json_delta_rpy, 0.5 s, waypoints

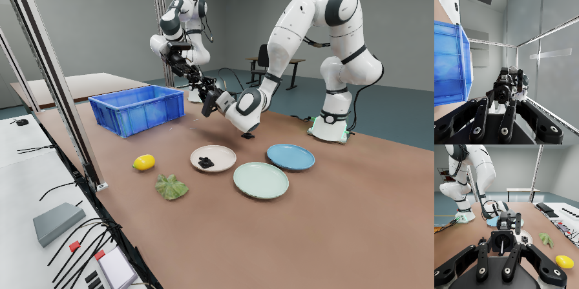R 453 -21 314, 3 90 -43, 100 -1 4, 54. L 454 5 300, 2 -91 42, 0 42 91, 40. Camera 1082 696 479, -64 -59 -49, -67 74 0

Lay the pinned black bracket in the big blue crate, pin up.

{"right": {"position": {"x": 24.6, "y": -64.2, "z": -7.9}, "rotation": {"roll": -7.4, "pitch": 0.2, "yaw": -0.2}, "grip": 0.15}, "left": {"position": {"x": 4.7, "y": 35.6, "z": -19.3}, "rotation": {"roll": 5.1, "pitch": -0.8, "yaw": 0.0}}}
